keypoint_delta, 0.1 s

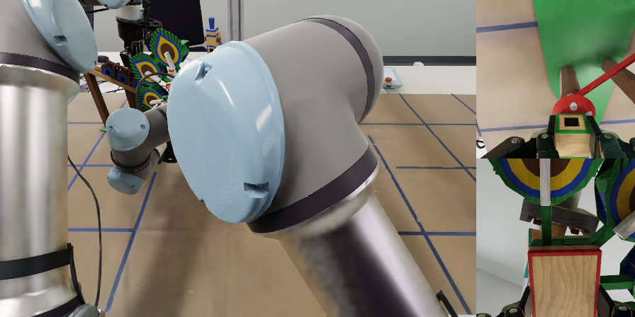R -168 387 696, 26 -14 96, -92 26 29, 63. L -353 385 877, -17 99 2, -10 0 -99, 32. Camera 587, 0 67 75, 100 1 0

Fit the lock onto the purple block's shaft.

R494496502475520507544476485 L500502500503500530497500466
